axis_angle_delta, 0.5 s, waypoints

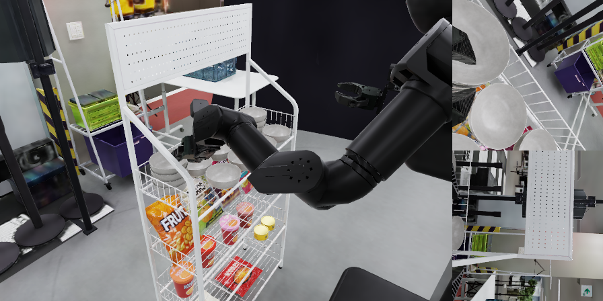R 345 -242 274, 99 10 7, 10 -99 5, 89. L 638 245 108, 68 -28 -67, -56 -79 -24, 33. Camera 7 872 643, 51 -70 -50, -81 -59 0

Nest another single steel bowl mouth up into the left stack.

left position: -1.4 -1.3 2.5; rotation: 0.40 0.81 0.44 0.3; gripper: 3.4
